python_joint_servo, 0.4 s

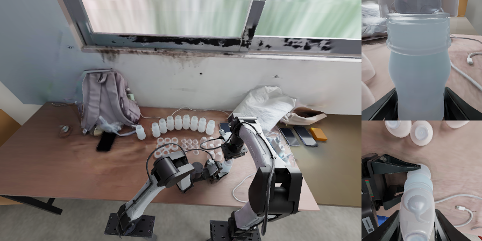R joints 2 93 81 -79 0 -17, 279 -218 145, -2 0 -100, 33 -94 -1, 38. L joints -53 137 49 83 17 2, 273 -211 35, 34 -94 -8, -94 -34 0, 49. Camera -87 -3 799, 67 4 -74, 6 -100 0
right.servo_j([0.039, 1.623, 1.408, -1.382, -0.002, -0.299])
right.gripper.move(0.038)
left.servo_j([-0.921, 2.394, 0.856, 1.454, 0.301, 0.028])
left.gripper.move(0.049)

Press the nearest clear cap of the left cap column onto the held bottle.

right.servo_j([0.037, 1.612, 1.381, -1.353, -0.004, -0.308])
right.gripper.move(0.033)
left.gripper.move(0.007)
